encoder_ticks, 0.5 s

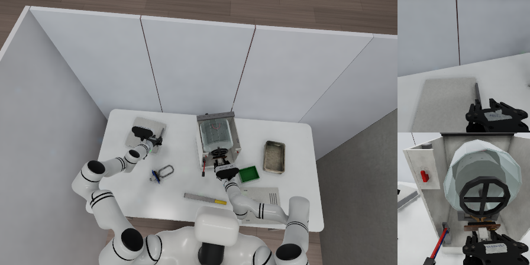R joints 39 104 -160 -96 -16 63 91, 412 -58 96, 74 21 -63, 29 -96 2, 33. L joints -56 -70 -2 -71 -5 12 68, 513 286 93, 63 -11 -77, -17 -99 0, 26. Camera 34 44 1269, 41 2 -91, 9 -100 2
2495,3229,226,957,1870,2768,3079,33,1416,1247,2020,1243,1995,2190,2820,26

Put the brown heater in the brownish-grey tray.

2483,3233,236,964,1862,2757,3068,0,1416,1247,2020,1243,1995,2190,2820,26
